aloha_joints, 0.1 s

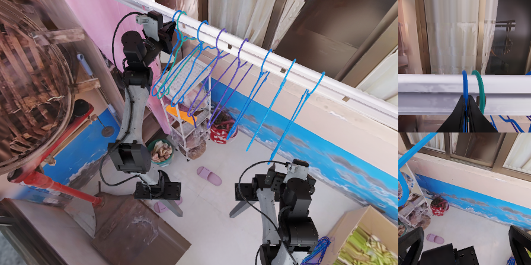R joints 0 5 66 -91 16 3, 25 -277 1312, 84 -28 -47, -27 -96 9, 98. L joints -1 88 96 2 32 -7, 456 131 1561, 82 -55 16, -56 -83 2, 5. Camera -199 15 2034, 45 3 -89, 2 -100 -2
[-0.018, 1.538, 1.681, 0.040, 0.562, -0.114, 0.05, 0.001, 0.080, 1.153, -1.587, 0.285, 0.051, 1.00]

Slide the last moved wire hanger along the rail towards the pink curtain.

[-0.003, 1.544, 1.687, 0.042, 0.576, -0.117, 0.00, 0.001, 0.080, 1.153, -1.587, 0.285, 0.051, 1.00]
